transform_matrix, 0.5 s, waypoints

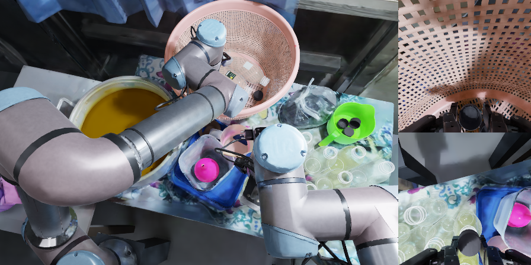R 313 -85 203, 0 1 -100, 31 95 1, 32. L 606 129 32, -9 12 -99, 91 40 -4, 40. Camera 190 -30 928, 29 16 -95, 19 -98 -10
right matrix: -0.951 0.309 0.002 0.313 0.309 0.951 0.006 -0.085 0.000 0.006 -1.000 0.203; gripper: 0.032
left matrix: -0.393 0.915 -0.093 0.606 0.907 0.402 0.125 0.129 0.151 -0.035 -0.988 0.032; gripper: 0.040

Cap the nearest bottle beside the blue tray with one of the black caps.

right matrix: -0.951 0.309 0.000 0.313 0.309 0.951 0.005 -0.085 0.001 0.005 -1.000 0.202; gripper: 0.052
left matrix: -0.395 0.915 -0.081 0.606 0.906 0.403 0.128 0.129 0.149 -0.023 -0.988 0.033; gripper: 0.000
